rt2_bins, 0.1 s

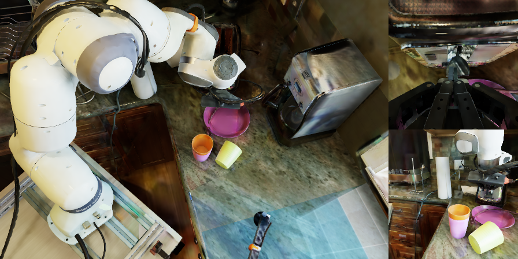R 613 -61 93, 38 28 -88, 57 -82 -1, 0. Camera 27 -413 1009, 36 29 -89, 63 -77 1

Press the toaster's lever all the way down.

0 127 127 129 128 128 128 254
